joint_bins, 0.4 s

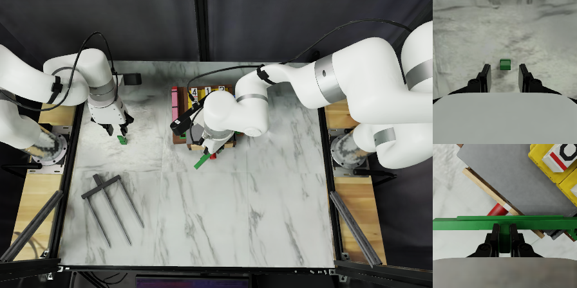R joints 2 7 -53 2 44 44, -19 -66 114, -2 2 -100, 72 -69 -3, 12. L joints 23 -23 -18 -20 51 -52, 45 276 86, -26 0 -97, 2 100 0, 39. Camera -317 -66 991, 33 1 -94, 1 -100 0

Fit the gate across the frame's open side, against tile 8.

115 144 107 122 136 202 30 128 128 128 128 128 128 113
